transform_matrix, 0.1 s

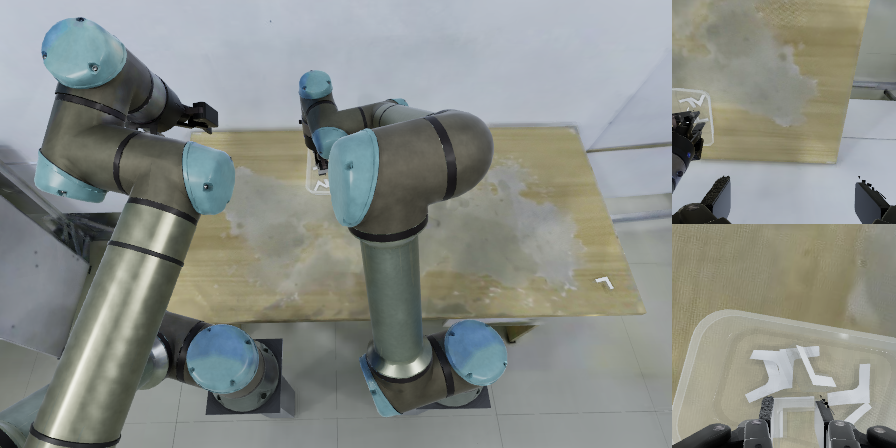R 563 56 30, 1 -1 -100, -98 -21 -1, 31. L 371 293 415, 45 0 -89, -2 100 -1, 87. Camera -153 26 994, 48 -1 -88, -2 -100 0
right matrix: 0.210 -0.978 0.010 0.563 -0.978 -0.210 -0.006 0.056 0.009 -0.009 -1.000 0.030; gripper: 0.031
left matrix: -0.893 -0.019 0.451 0.371 -0.024 1.000 -0.005 0.293 -0.450 -0.015 -0.893 0.415; gripper: 0.087

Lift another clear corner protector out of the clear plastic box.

right matrix: 0.208 -0.978 0.015 0.565 -0.978 -0.208 -0.006 0.056 0.009 -0.013 -1.000 0.047; gripper: 0.000
